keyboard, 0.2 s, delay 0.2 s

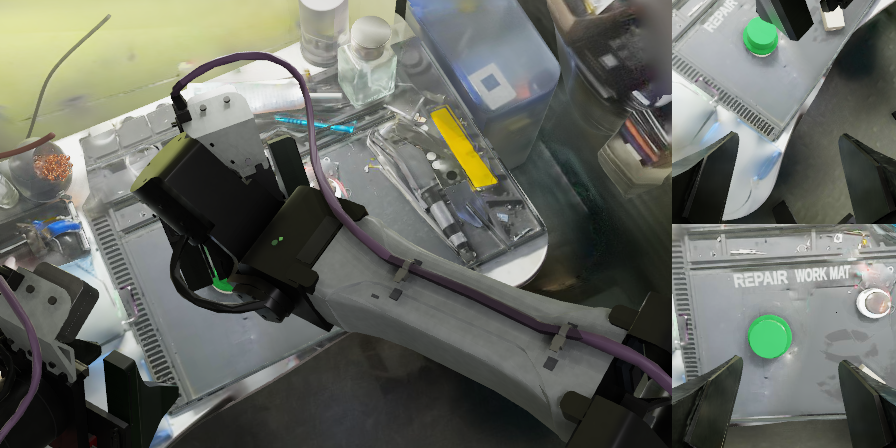R -87 701 292, -23 75 61, 93 -2 38, 77. L -174 656 147, 50 54 68, 86 -21 -46, 82. Camera 806, 0 92 39, 100 0 0

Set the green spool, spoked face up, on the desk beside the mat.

R> f8 x1 L> x1
